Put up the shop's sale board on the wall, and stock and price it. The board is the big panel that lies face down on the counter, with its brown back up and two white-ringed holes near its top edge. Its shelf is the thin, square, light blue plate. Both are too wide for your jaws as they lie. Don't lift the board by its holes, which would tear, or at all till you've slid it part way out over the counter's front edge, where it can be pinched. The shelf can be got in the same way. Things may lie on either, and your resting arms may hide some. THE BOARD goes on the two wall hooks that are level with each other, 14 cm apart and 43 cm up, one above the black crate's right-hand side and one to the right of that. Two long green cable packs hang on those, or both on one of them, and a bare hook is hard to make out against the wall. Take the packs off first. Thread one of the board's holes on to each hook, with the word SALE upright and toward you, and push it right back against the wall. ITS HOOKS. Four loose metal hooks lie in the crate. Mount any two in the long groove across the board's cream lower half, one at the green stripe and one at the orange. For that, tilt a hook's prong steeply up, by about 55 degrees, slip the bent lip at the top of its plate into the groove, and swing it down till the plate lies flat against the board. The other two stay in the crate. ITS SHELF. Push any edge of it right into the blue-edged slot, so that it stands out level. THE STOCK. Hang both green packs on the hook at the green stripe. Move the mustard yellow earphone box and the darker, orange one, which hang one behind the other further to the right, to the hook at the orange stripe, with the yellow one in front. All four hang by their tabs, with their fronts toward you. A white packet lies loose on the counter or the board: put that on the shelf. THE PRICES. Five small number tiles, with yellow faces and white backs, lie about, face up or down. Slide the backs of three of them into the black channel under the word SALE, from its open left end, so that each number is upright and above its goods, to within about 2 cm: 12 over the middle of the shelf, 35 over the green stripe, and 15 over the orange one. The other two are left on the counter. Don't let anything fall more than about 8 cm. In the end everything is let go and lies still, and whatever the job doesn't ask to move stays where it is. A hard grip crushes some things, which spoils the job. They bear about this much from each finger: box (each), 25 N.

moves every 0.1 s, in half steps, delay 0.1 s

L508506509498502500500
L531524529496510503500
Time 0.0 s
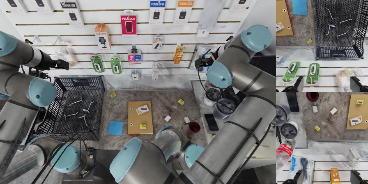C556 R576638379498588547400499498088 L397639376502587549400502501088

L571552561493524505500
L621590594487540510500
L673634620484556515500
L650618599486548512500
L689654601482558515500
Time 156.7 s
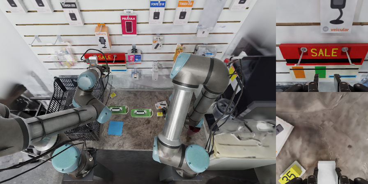C556 R554786375500600500571500430033 L434681419499557582600500501033

R500462500
R500460502
R500458502
R500462502
R500472500
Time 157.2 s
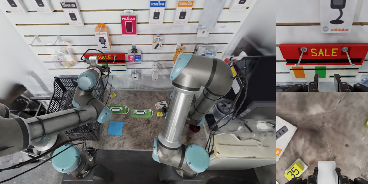C556 R554780375500600500571500430033 L434681419499557582600500501033

R500482500
R500490500
R500494500
hold
hold
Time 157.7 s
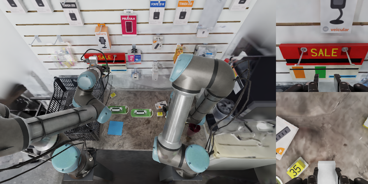C556 R554778375500600500571500430033 L434681419499557582600500501033

hold
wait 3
R500502500498500502490
R498502498496504503490
R493502497493510507490
R489500496489516510490
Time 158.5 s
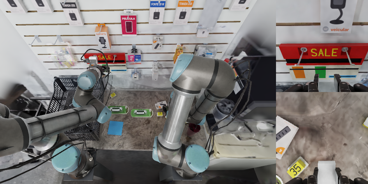C556 R554778375500600499571500430033 L434681419499557582600500501033

R483498493486522512490
R478496489482530515490
R473492486477536518490
R467486483471542521490
R462478480467548524490
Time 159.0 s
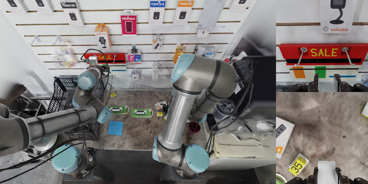C556 R550777373491599490560498420033 L434681419499557582600500501033

R458468476461554524490
R455456475457560525490
R451444473452564526490
R449430474447568525490
R445416474443570523490
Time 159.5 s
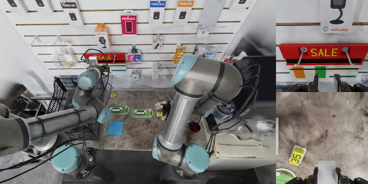C556 R545773370475594476538487409033 L434681419499557582600500501033

R445402474439572522490
R443388475434572521490
R444374477432572519490
R444362481430572517490
R445352483428570516490
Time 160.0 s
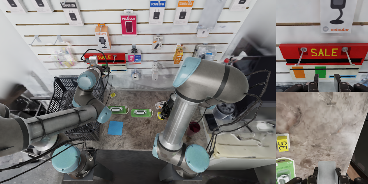C556 R536758366453579462507460409033 L434681419499557582600500501033

R447346486425568514490
R450342490425564512490
R452338494425562510490
R457338497427558510490
R460342500429554510490
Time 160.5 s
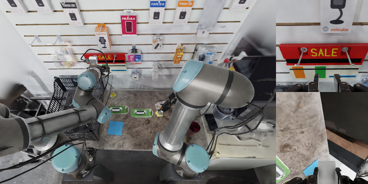C556 R528735363433559455482428432033 L434681419499557582600500501033

R464348502432548507490
R468358505436542506490
R472370504442538505490
R477384506448532504490
R481402505456526505490
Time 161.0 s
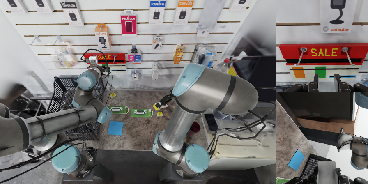C556 R522711364418539457473409470033 L434681419499557582600500501033

R485420507464520504490
R490442504474514502490
R494464503484510501490
R496480503492506499490
R498490502
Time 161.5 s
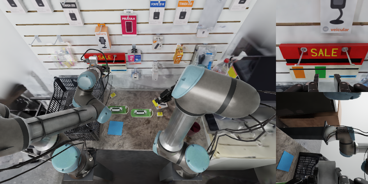C556 R521702364414531459472405486033 L434681419499557582600500501033

R500494502
R500498500
hold
hold
hold
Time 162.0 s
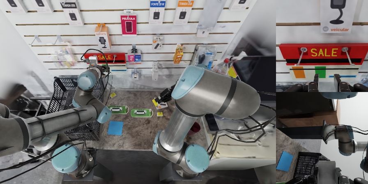C556 R521701364414531460472405487033 L434681420499557582600500501033

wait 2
L502502500
L510508500500504498500
L521518503501510496500
L537532504501516494500
L551544504503524491500
L563554502505530491500
L573560498506536489500
L580562493510540486500
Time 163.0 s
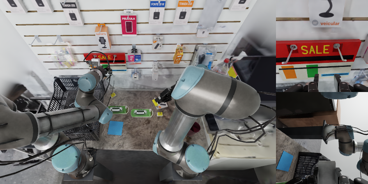C556 R521701364414531460472405487033 L440685420509556582600496492033

L585562484512546486500
L585560474516548485500
L583556462520552487500
L579550451522554486500
L573542439526554488500
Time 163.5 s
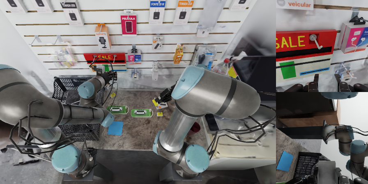C556 R521701364414531460472405487033 L453695418532549581594491468033

L565534429529554489500
L558526418531552489500
L548518411531550491500
L540510406531548493500
L532506408531544493500
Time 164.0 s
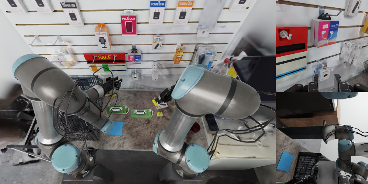C556 R521701364414531460472405487033 L463700407556535575581492443033

L524502413530538495500
L517498420526534496500
L513498433522526496500
L508498450516520497500
L505498467510512498500
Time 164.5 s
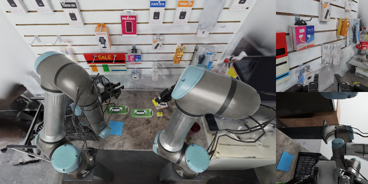C556 R521701364414531460472405487033 L467700394572522566568500426033

L501500482506506499500
L500500490
L499500494
hold
hold
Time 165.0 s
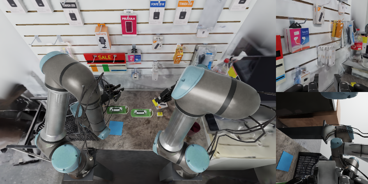C556 R521701364414531460472405487033 L467700392573520565566501425033

hold
hold
L510500500502502498500
L538498498507506495500
L578496491515510490500
L622494478523516482500
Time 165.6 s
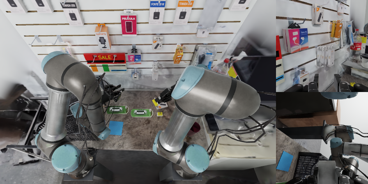C556 R521701364414531460472405487033 L468700391574519564565502424033

L661494456530522473500
L685500427535526464500
L692506396533530456500
L681516369530532450500
L658524353526532447500
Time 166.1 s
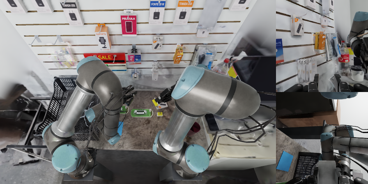C556 R521701364414531460472405487033 L495699382583496555555505417033

L626530350518530448500
L591532364513526453500
L560528393506520465500
L535520427504512477500
L519512456502506486500
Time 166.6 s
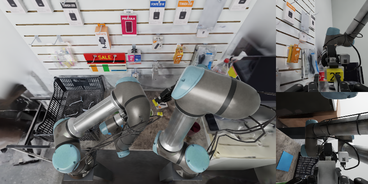C556 R521701364414531460472405487033 L511704363586472542544501410033

L509508478501504494500
L504504489
L503502495
hold
hold
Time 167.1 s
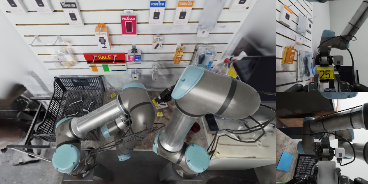C556 R521701364414531460472405487033 L512704360586469541543500410033

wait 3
R500502500
R502512500504496501490
R506528499512492500490
R510548498520488499490
R513568496530482497490
R517588495538476496490
R521606495546470495490
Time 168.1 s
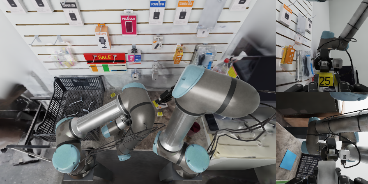C556 R522707364417536458472407476033 L512705360586469540543500410033

R525622494552464496490
R530636495558460495490
R534646497564454494490
R536656500567450491490
R541660501571444490490
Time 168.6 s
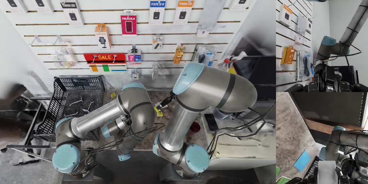C556 R526724364425549456476418449033 L512704360586469540543500410033

R545662505573440488490
R550660508573436488490
R553656512573432486490
R555650515572430484490
R556640519570428483490
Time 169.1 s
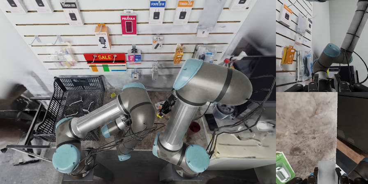C556 R533748365443570458493445417033 L512704360586469541543500410033

R556630521568428481490
R556618523566428479490
R556604523561428478490
R555590526559430476490
R553576526555432475490
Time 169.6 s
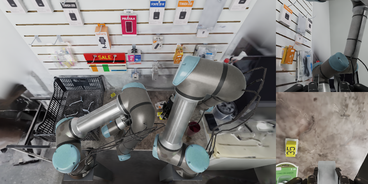C556 R541768368465588469523477406033 L512704360586469541543500410033

R551562524550434474490
R547548525546438474490
R544538521540442473490
R540526520536448474490
R535518517531454477490
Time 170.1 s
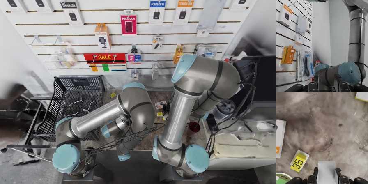C556 R549777372485598486552496415033 L512704360586469541543500410033

R531512515527460477490
R526508512521466482490
R520504509516474485490
R515502506510480488490
R509502503507488493490
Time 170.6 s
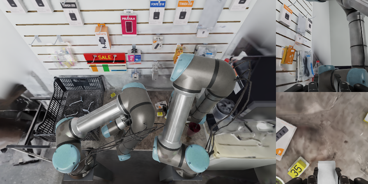C556 R553779375497600497568500427033 L512704360586469541543500410033

R504500499503492495490
hold
hold
hold
hold
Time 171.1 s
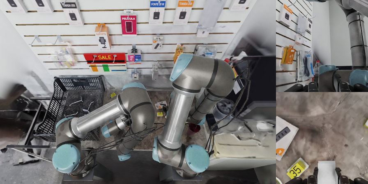C556 R554779375500600500571500430033 L512704360586469541543500410033

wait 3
R500520502
R500554502
R500572502
R500562502
R500546502
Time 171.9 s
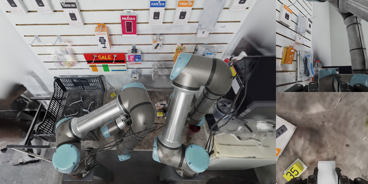C556 R554783375500600499571500430033 L512704360586469541543500410033

R500526502
R500512502
R500506502
hold
hold
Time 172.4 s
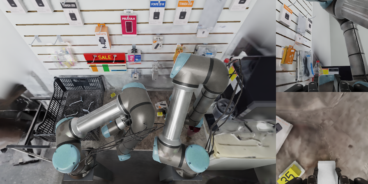C556 R554788375500600499571500430033 L512704360586469541543500410033

hold
hold
hold
hold
R500498500500500500519
R502498500500500500519
